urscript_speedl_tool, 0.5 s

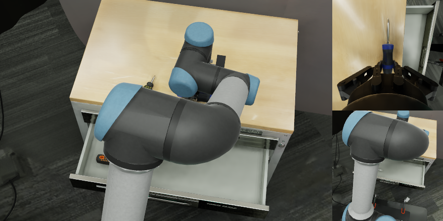R 88 1257 816, 0 100 0, -18 0 -98, 32. Camera 1294, 0 86 52, 100 0 0

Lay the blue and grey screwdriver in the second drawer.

speedl(in_tool([0.079, 0.198, -0.036, -0.01, 0.00, 0.00]), a=5)
rq_move(254)
